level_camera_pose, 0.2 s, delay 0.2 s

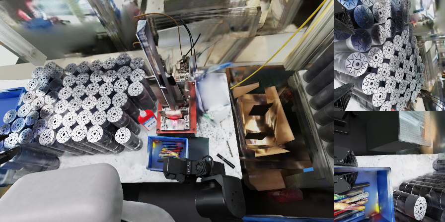R -161 761 70, -70 71 7, 10 0 100, 7. L -748 574 184, 46 58 67, 84 -3 -55, 92. Camera 905, -18 90 40, 98 20 0
R460690268430571507510500600007 L313644296546558567584497445092

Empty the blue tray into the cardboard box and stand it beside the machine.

R463690267429571507510500600000
